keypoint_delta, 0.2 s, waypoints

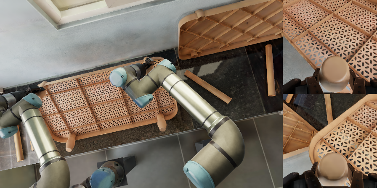R -88 1169 360, 34 86 39, -61 52 -60, 57. L -677 1168 238, 34 86 38, -61 51 -61, 57. Camera 1546, -11 98 18, 99 11 0

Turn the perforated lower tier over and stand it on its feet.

R498490490482516478530476527 L499490491532477527483516476
